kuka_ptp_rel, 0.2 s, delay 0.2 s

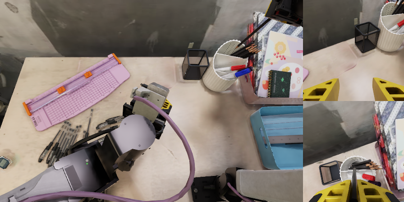R joints -15 92 103 -65 -3 8, 387 -325 314, 60 -10 -80, -33 -94 -12, 6. L joints -60 66 29 13 -27 -12, 237 -35 188, 80 -49 -35, -51 -86 2, 37. Camera 72 4 571, 39 -6 -92, -7 -100 3

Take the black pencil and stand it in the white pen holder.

R: PTP_REL {A1 0.14, A2 0.01, A3 0.09, A4 0.10, A5 0.23, A6 -0.18}
R: GRIP(0.0)
L: PTP_REL {A1 -0.08, A2 0.05, A3 -0.33, A4 0.52, A5 -0.12, A6 -0.03}
L: GRIP(38.5)
